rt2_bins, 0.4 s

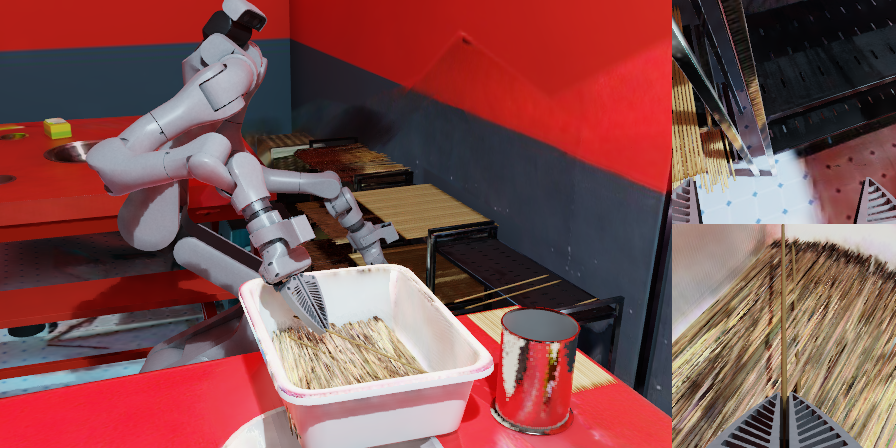R 197 -664 90, 47 -44 -76, -69 -72 -1, 3. L 442 243 -248, 52 2 -85, 2 -100 -2, 119. Base. Head -29 39. Camera 185 -2006 786, 3 94 -34, 100 -3 0

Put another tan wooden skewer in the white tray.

0 126 127 116 132 136 128 255 128 128 128 128 128 128 3 128 128 128 128 128
